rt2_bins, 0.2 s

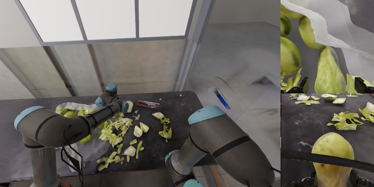R 283 -484 51, 23 60 -77, 93 -36 0, 65. L 642 159 80, 7 15 -99, 92 -38 1, 87. Camera -44 -50 974, 70 -5 -71, -8 -100 -1

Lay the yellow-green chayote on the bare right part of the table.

0 128 128 122 128 128 128 182 127 132 126 110 117 127 0
